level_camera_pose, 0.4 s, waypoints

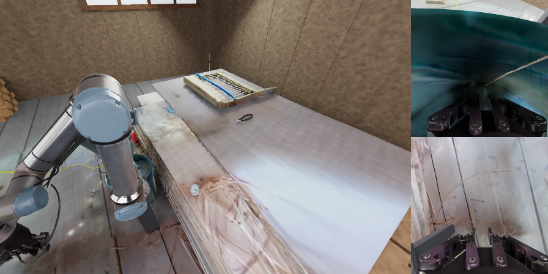R -623 726 192, 3 100 2, -95 3 -32, 32. L -617 1042 746, -43 86 28, 38 -11 92, 18. Camera 919, 0 65 76, 100 0 0
R344682298503600502405503468032 L346761437457586528538489592018

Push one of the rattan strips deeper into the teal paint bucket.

R344682298503600502405503469032 L345761437457586528538489592018
